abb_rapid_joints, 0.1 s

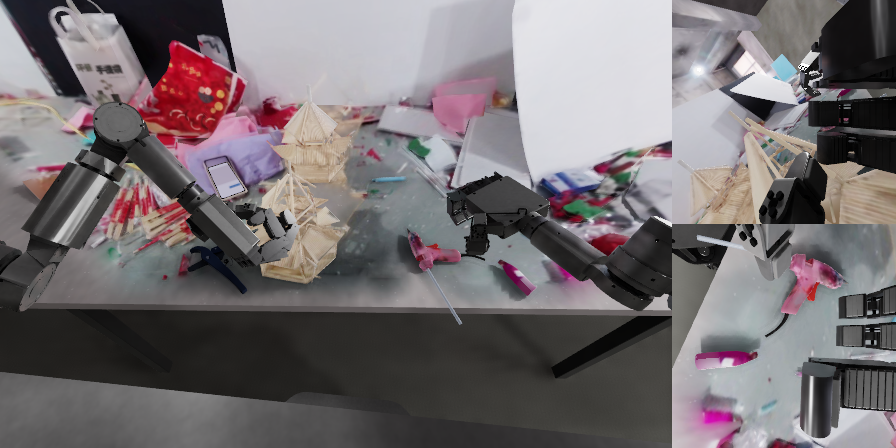R joints -68 58 -147 113 154 38 50, 518 -241 136, 1 0 -100, -100 5 -1, 63, tips -59 -56 143, -76 -129 142, -51 -146 140, -6 -90 64. L joints -138 -68 -64 73 -88 -111 -6, 456 160 216, 89 -40 -21, -45 -84 -29, 1, tips -58 99 109, -54 108 107, -27 120 112, -11 105 33. Torso joints 0. Base. Head 5 50. Camera 61 6 679, 64 7 -77, 10 -100 -1
T_ROB_R: MoveAbsJ [-68.2,57.5,-146.8,112.8,153.8,37.7,50.1], vmax, fine, tool0;
T_ROB_R: g_MoveTo 63.1;
T_ROB_R: Set_thumb [-58.6,-55.6,143.0];
T_ROB_R: Set_index [-76.3,-128.6,142.3];
T_ROB_R: Set_middle [-51.5,-145.6,139.9];
T_ROB_R: Set_ring [-5.6,-89.9,63.7];
T_ROB_L: MoveAbsJ [-138.2,-67.6,-64.5,73.2,-87.7,-111.0,-5.5], vmax, fine, tool0;
T_ROB_L: g_MoveTo 1.1;
T_ROB_L: Set_thumb [-58.0,99.1,109.1];
T_ROB_L: Set_index [-54.4,107.6,107.5];
T_ROB_L: Set_middle [-26.9,120.4,112.0];
T_ROB_L: Set_ring [-11.1,104.9,32.7];
Set_torso [0.0];
Set_base [0.0,0.0,0.0];
Set_head [5.0,50.0];

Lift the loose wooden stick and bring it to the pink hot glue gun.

T_ROB_R: g_MoveTo 66.0;
T_ROB_R: Set_thumb [-58.5,-56.2,142.7];
T_ROB_R: Set_index [-76.1,-128.3,142.2];
T_ROB_R: Set_middle [-51.2,-145.0,139.7];
T_ROB_R: Set_ring [-5.6,-89.9,63.8];
T_ROB_L: MoveAbsJ [-138.6,-68.1,-64.4,71.0,-87.4,-111.3,-3.8], vmax, fine, tool0;
T_ROB_L: g_MoveTo 0.3;
T_ROB_L: Set_thumb [-57.9,99.0,109.1];
T_ROB_L: Set_index [-54.3,107.1,107.0];
T_ROB_L: Set_middle [-26.9,120.3,111.9];
T_ROB_L: Set_ring [-11.2,105.0,32.3];
Set_head [5.0,49.9];
